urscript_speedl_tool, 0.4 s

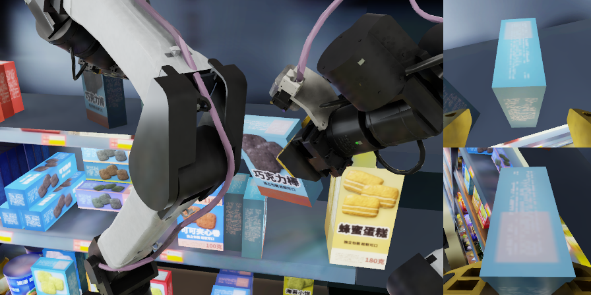R 98 191 464, -51 51 69, 56 -42 72, 34. L -139 112 621, 33 46 82, 91 6 -40, 74. Camera 487, 0 38 93, 100 0 0

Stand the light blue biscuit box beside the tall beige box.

speedl(in_tool([-0.091, -0.033, 0.052, -0.25, -0.08, 0.43]), a=5) # right
rq_move(193) # right
speedl(in_tool([-0.002, -0.002, 0.001, 0.02, 0.00, -0.01]), a=5) # left
rq_move(52) # left
